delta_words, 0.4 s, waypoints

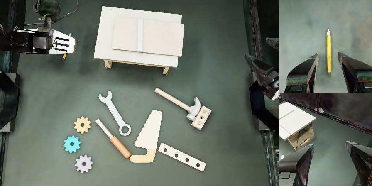R 288 479 204, -55 35 76, 81 -2 59, 60. L -251 677 305, 7 91 40, 98 1 -19, 37. Camera 711, 1 98 20, 100 -1 0

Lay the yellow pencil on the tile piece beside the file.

R right 0 tipaway 0 open 1 L right 4 down 30 away 2 tipaway 0 open 1
